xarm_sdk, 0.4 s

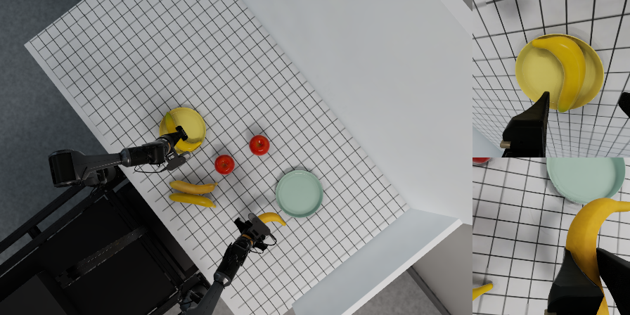R 340 -216 85, 46 5 -89, 14 -99 2, 36. L 282 229 86, 18 17 -97, -98 13 -16, 99. Camera 403 -13 1368, 2 3 -100, 79 -62 0
right.set_servo_cartesian([340.4, -215.8, 85.0, 178.8, -27.5, 8.4])
right.set_gripper_position(306)
left.set_servo_cartesian([282.4, 229.1, 85.6, -170.5, 10.8, -95.7])
left.set_gripper_position(840)

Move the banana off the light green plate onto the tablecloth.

right.set_servo_cartesian([268.3, -217.5, 70.5, 180.5, -28.4, 13.5])
right.set_gripper_position(186)
left.set_servo_cartesian([282.4, 229.1, 85.5, -170.5, 10.8, -95.8])
left.set_gripper_position(848)
